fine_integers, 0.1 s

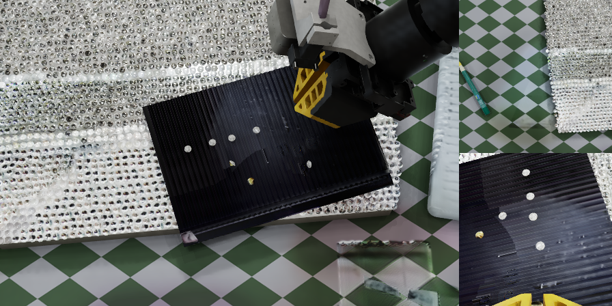R 318 -54 79, -16 68 -72, 99 12 -12, 5. L 267 278 318, 46 2 -89, 2 -100 -1, 94. Camera 8 5 718, 38 1 -93, 0 -100 -1
31751,-5418,7902,-16664,-17875,-5466,476,26660,27850,31806,-30409,-330,-7374,9400

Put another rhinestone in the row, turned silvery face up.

32564,-4462,10098,-13693,-17853,-7123,72,26662,27849,31811,-30400,-328,-7401,9400
